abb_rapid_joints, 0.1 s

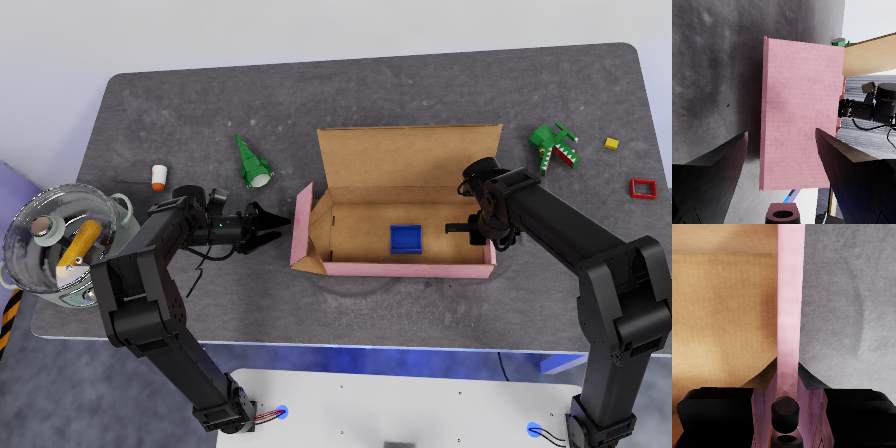R joints 23 114 77 -50 2 23, 347 -169 25, 7 -2 -100, -2 -100 2, 8. L joints 15 111 66 -46 62 4, 353 245 80, 23 -85 -48, 6 -48 88, 61. Camera -13 2 944, 40 14 -91, 4 -99 -13
T_ROB_R: MoveAbsJ [22.7,113.8,77.5,-50.1,2.3,23.2], vmax, fine, tool0;
T_ROB_R: g_MoveTo 8.1;
T_ROB_L: MoveAbsJ [14.9,110.6,65.5,-45.7,61.8,4.2], vmax, fine, tool0;
T_ROB_L: g_MoveTo 60.7;

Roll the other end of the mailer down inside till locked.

T_ROB_R: MoveAbsJ [22.8,113.9,77.6,-50.8,1.7,23.1], vmax, fine, tool0;
T_ROB_R: g_MoveTo 0.0;
T_ROB_L: MoveAbsJ [12.1,110.4,62.2,-37.4,62.6,-1.8], vmax, fine, tool0;
T_ROB_L: g_MoveTo 60.3;
